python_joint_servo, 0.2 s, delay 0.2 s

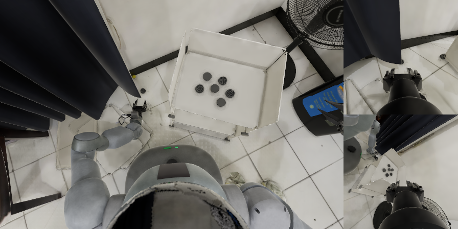R joints -128 40 144 112 46 15 -85, 257 -431 776, 74 51 -45, 56 -9 82, 30. L joints 24 -62 75 -52 -88 -30 -25, 554 210 37, 84 -6 -54, -7 -100 0, 53. Camera 136 5 1243, 24 -1 -97, -4 -100 0
right.servo_j([-2.235, 0.704, 2.521, 1.951, 0.805, 0.265, -1.483])
right.gripper.move(0.030)
left.servo_j([0.416, -1.077, 1.303, -0.908, -1.528, -0.529, -0.435])
left.gripper.move(0.053)

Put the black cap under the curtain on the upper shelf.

left.servo_j([0.409, -1.110, 1.287, -0.842, -1.551, -0.504, -0.394])
